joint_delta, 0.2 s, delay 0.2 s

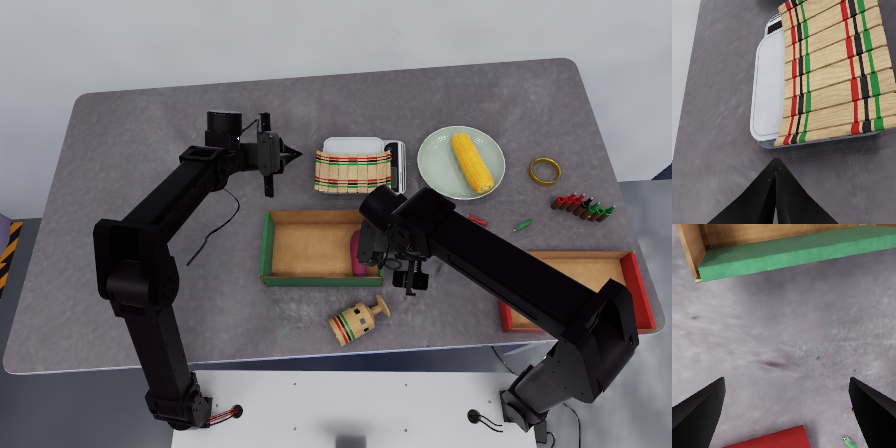R joints 41 98 79 -67 15 -39, 272 -130 121, 19 -15 -97, 96 -17 21, 74. L joints -10 121 92 -17 39 82, 512 106 115, 40 -72 -57, -80 3 -59, 0. Camera 0 -14 878, 41 4 -91, -2 -100 -5

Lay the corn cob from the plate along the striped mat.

R405479480570463513502
